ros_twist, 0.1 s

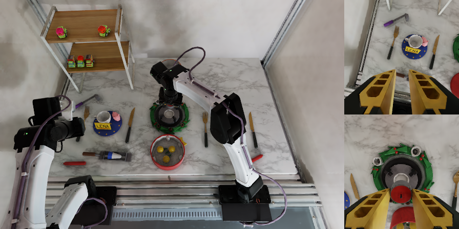R 385 -12 101, 20 1 -98, -18 -98 -5, 37. L 220 342 200, 54 10 -83, 18 -98 0, 21. Camera -109 -6 850, 50 -1 -86, -1 -100 1

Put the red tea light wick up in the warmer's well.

right_twist: {linear: {x: -0.001, y: 0.007, z: -0.057}, angular: {x: 0.00, y: -0.03, z: 0.02}}
right_gripper: {position: 0.031}
left_twist: {linear: {x: 0.000, y: 0.000, z: 0.000}, angular: {x: 0.00, y: 0.00, z: 0.00}}
left_gripper: {position: 0.022}
